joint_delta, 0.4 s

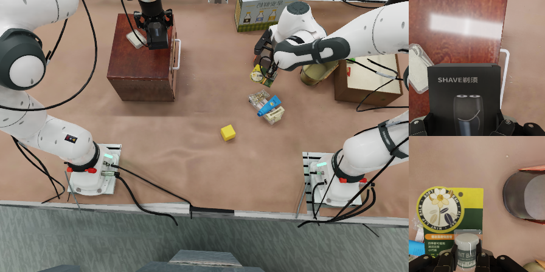R joints 14 2 21 -138 -3 140 -23, 401 -247 144, 0 -2 -100, 86 -50 1, 25. L joints -15 1 -15 -114 0 112 -38, 473 249 292, -1 2 -100, 14 -99 -3, 73. Camera -248 27 1080, 34 2 -94, 4 -100 0

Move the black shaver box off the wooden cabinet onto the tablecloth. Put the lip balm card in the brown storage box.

R467448460465544490354475 L476527480527496514415460
